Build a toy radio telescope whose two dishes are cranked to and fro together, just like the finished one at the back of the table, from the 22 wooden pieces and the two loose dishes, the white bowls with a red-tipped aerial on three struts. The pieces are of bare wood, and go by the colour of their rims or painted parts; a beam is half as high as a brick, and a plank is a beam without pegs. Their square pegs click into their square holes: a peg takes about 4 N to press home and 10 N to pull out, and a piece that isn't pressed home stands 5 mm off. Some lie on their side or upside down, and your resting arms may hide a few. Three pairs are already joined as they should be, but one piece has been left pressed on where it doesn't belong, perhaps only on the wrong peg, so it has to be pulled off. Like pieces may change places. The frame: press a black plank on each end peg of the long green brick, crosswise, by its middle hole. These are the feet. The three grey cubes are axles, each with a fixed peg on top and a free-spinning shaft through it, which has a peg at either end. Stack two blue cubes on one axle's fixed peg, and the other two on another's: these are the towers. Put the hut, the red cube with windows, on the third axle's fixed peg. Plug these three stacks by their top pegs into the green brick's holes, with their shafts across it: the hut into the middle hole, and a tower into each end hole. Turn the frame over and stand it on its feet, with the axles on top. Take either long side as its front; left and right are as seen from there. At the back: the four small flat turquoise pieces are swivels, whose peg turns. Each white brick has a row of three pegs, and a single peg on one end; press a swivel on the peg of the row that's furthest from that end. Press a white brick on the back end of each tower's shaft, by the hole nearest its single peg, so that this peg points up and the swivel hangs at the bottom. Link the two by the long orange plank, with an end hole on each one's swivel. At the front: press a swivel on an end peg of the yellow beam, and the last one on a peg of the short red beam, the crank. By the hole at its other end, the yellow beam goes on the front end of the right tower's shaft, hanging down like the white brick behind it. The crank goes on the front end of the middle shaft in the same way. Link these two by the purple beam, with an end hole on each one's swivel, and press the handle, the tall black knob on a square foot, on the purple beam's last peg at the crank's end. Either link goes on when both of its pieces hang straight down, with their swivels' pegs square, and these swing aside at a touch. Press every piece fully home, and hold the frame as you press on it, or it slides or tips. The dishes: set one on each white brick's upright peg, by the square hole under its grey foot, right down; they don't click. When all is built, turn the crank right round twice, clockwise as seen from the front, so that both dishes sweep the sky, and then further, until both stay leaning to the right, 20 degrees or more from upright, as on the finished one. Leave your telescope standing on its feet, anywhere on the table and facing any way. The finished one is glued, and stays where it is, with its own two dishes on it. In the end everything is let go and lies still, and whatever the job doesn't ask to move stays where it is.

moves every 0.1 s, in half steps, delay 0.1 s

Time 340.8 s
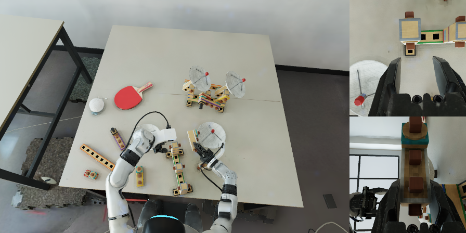C562 R528732337433506574507600499031e557721263 L497723331550586507520497402041e456682287

R475492516505502508490 L493498509
R479490515504502506490 L493498509
R483490513 L490498507
R481488511504502504490e477506510 L494498504
R485488511e477506510 L496496504
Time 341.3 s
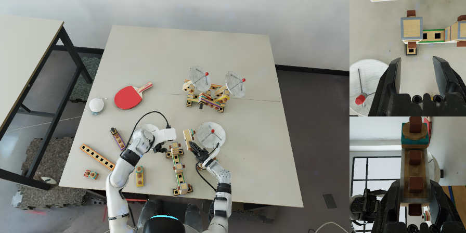C562 R523733338433501575500600498031e552723265 L496724332549587508521497402041e457682287

R491486511 L498496504
R497486508 L498496502
R492484507
R490484505
R490484505
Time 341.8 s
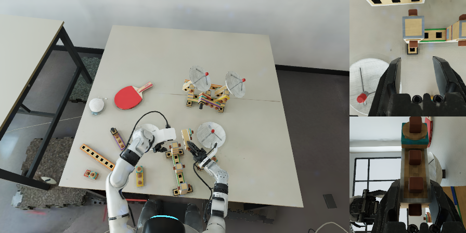C562 R521733339434501575499600498031e549724265 L496723332549587509521498402041e456682287

R490484507
R495482508
R497484508
R498484506
R498484506
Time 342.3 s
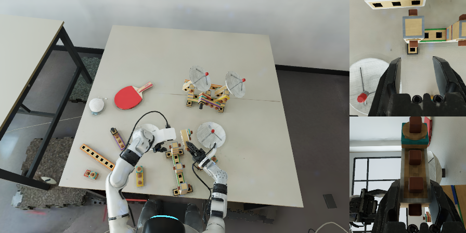C562 R520733339434501575499600498031e549725265 L496723332549587509521498402041e456682287

R496486506
R498490504
R498494502
hold
hold
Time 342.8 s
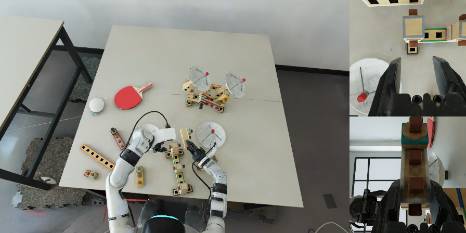C562 R520732339434500575499600500031e549725265 L496723332549587509521498402041e457682287

hold
L506518504
L512532505500502500500
L513536507
L510532505
L506528506500500502500
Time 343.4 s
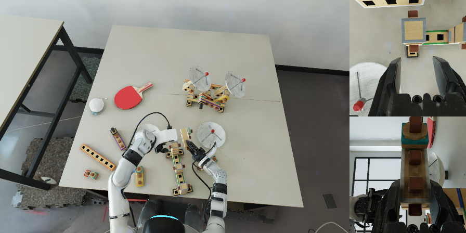C562 R520732339434500575499600500031e549725265 L498727333549587508520498402041e458684287

L508526503
L506524504
L502520502
L502518502
L504518502
